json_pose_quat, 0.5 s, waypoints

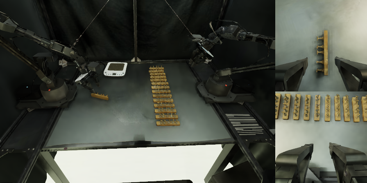R 93 -322 163, 1 58 -81, 100 1 2, 28. L 16 243 60, -17 -47 -87, -94 35 -1, 50. Camera -696 24 588, 79 -3 -62, -4 -100 -1
{"right": {"position": [0.093, -0.322, 0.163], "rotation": [0.211, -0.668, -0.678, -0.222], "gripper": 0.028}, "left": {"position": [0.016, 0.243, 0.060], "rotation": [0.211, 0.549, -0.795, 0.151], "gripper": 0.050}}

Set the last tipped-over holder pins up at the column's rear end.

{"right": {"position": [0.093, -0.322, 0.161], "rotation": [0.214, -0.673, -0.674, -0.217], "gripper": 0.027}, "left": {"position": [0.016, 0.243, 0.014], "rotation": [0.210, 0.549, -0.795, 0.151], "gripper": 0.051}}
